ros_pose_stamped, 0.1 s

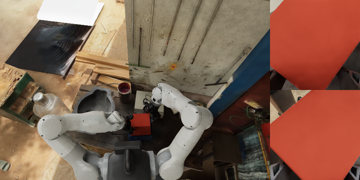R 322 -130 245, -34 32 -89, 77 64 -7, 53. L 272 -4 241, 19 -37 -91, -82 -57 6, 62. Camera -99 -34 1329, 52 -1 -86, -4 -100 -1
right_pose: {position: {x: 0.3222, y: -0.1295, z: 0.2446}, orientation: {x: -0.420, y: -0.876, z: -0.071, w: 0.228}}
right_gripper: {position: 0.0534}
left_pose: {position: {x: 0.2716, y: -0.0043, z: 0.2405}, orientation: {x: 0.869, y: -0.447, z: 0.174, w: 0.124}}
left_gripper: {position: 0.0623}

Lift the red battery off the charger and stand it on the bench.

right_pose: {position: {x: 0.3198, y: -0.1186, z: 0.2561}, orientation: {x: -0.411, y: -0.876, z: -0.089, w: 0.237}}
right_gripper: {position: 0.0427}
left_pose: {position: {x: 0.2818, y: -0.0152, z: 0.2589}, orientation: {x: 0.864, y: -0.445, z: 0.197, w: 0.131}}
left_gripper: {position: 0.0518}
